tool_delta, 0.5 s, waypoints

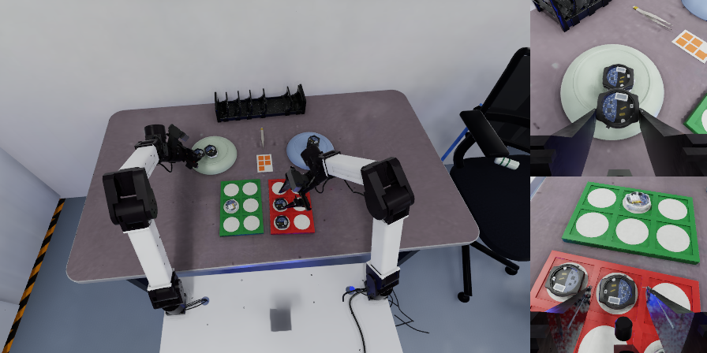R 55 876 486, -68 71 -17, -24 0 97, 60. L -273 831 652, 46 72 53, 76 -1 -65, 46. Camera 919, -1 83 55, 100 1 0

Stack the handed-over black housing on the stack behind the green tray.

R487498511500500502501 L532503539499500501487
